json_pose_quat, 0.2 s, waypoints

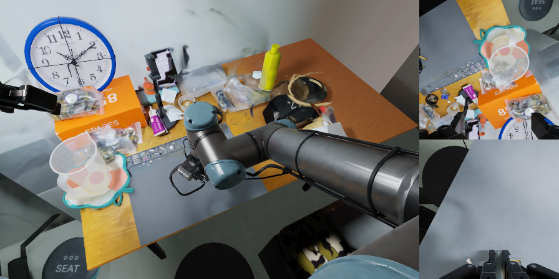R 425 33 46, 2 -2 -100, 60 80 0, 11. L 379 356 413, 47 -1 -88, 3 100 0, 88. Camera 73 5 752, 58 3 -82, 3 -100 -1
{"right": {"position": [0.425, 0.033, 0.046], "rotation": [0.016, 0.319, 0.948, -0.008], "gripper": 0.011}, "left": {"position": [0.379, 0.356, 0.413], "rotation": [0.242, 0.016, 0.970, -0.001], "gripper": 0.088}}

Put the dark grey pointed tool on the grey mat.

{"right": {"position": [0.426, 0.033, 0.077], "rotation": [0.017, 0.319, 0.948, -0.006], "gripper": 0.000}}
